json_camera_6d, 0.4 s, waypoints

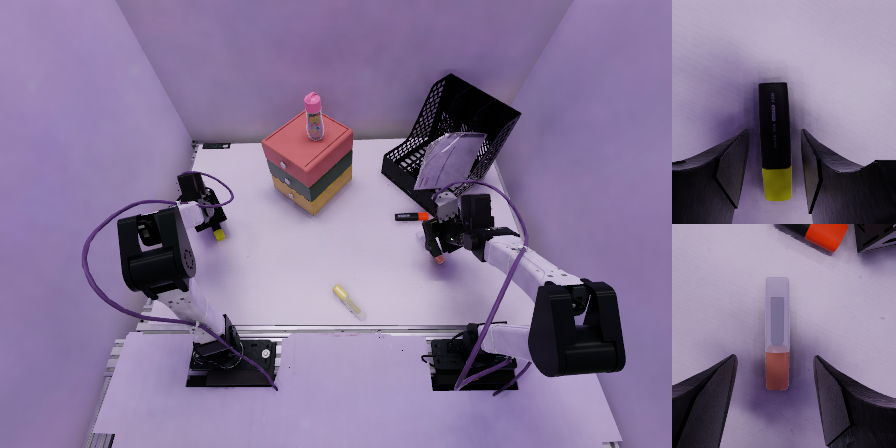R 289 48 887, -27 -8 96, 89 -39 22, 64. L -396 -12 984, -29 -6 96, 88 -42 23, 42. Camera 854, -2 -52 -85
{"right": {"position": [0.289, 0.048, 0.887], "rotation": [-0.354, -0.918, -0.178, 0.895, -0.388, 0.221], "gripper": 0.064}, "left": {"position": [-0.396, -0.012, 0.984], "rotation": [-0.383, -0.907, -0.175, 0.878, -0.416, 0.234], "gripper": 0.042}}

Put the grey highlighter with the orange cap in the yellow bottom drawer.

{"right": {"position": [0.287, 0.046, 0.909], "rotation": [-0.355, -0.909, -0.216, 0.894, -0.398, 0.207], "gripper": 0.064}, "left": {"position": [-0.383, -0.022, 0.958], "rotation": [-0.346, -0.922, -0.171, 0.908, -0.375, 0.185], "gripper": 0.042}}
